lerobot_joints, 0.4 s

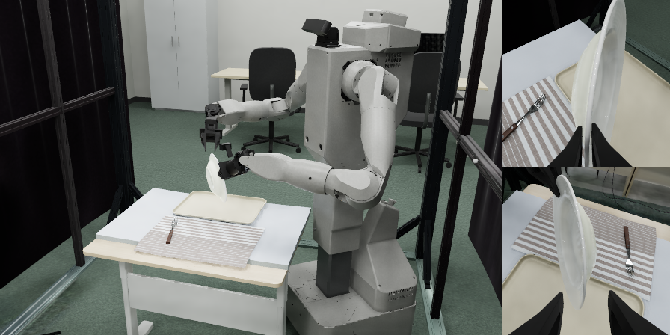R joints -3 -54 9 109 -21 -24 61, 516 -238 285, 26 78 -57, 96 -28 7, 37. L joints 31 41 -53 -108 33 31 26, 527 -38 243, 27 -81 -51, -95 -30 -3, 8. Camera 1003 1642 906, -32 -88 -34, -94 34 0
{"right_j1.pos": -3.4, "right_j2.pos": -54.1, "right_j3.pos": 9.3, "right_j4.pos": 109.2, "right_j5.pos": -21.3, "right_j6.pos": -23.8, "right_j7.pos": 60.5, "right_grip.pos": 41, "left_j1.pos": 31.0, "left_j2.pos": 40.9, "left_j3.pos": -53.4, "left_j4.pos": -107.9, "left_j5.pos": 33.3, "left_j6.pos": 31.5, "left_j7.pos": 25.6, "left_grip.pos": 9}

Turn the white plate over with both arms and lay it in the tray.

{"right_j1.pos": -4.5, "right_j2.pos": -51.5, "right_j3.pos": 13.1, "right_j4.pos": 108.1, "right_j5.pos": -18.9, "right_j6.pos": -23.7, "right_j7.pos": 58.5, "right_grip.pos": 34, "left_j1.pos": 31.1, "left_j2.pos": 40.9, "left_j3.pos": -53.4, "left_j4.pos": -107.9, "left_j5.pos": 33.4, "left_j6.pos": 31.4, "left_j7.pos": 25.6, "left_grip.pos": 0}
